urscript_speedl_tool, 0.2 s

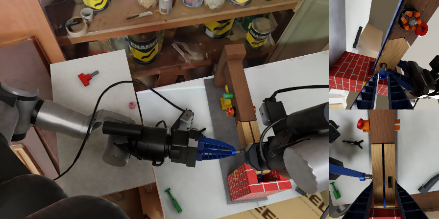R 219 626 160, -5 96 27, 99 2 11, 40. L 157 653 174, 99 -8 -13, -3 -94 35, 17. Camera 775, 0 91 41, 100 0 0

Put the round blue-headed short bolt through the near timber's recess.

speedl(in_tool([0.000, 0.000, 0.000, 0.00, 0.00, 0.00]), a=5) # right
rq_move(255) # right
speedl(in_tool([0.003, -0.002, 0.015, 0.00, 0.00, 0.00]), a=5) # left
rq_move(255) # left
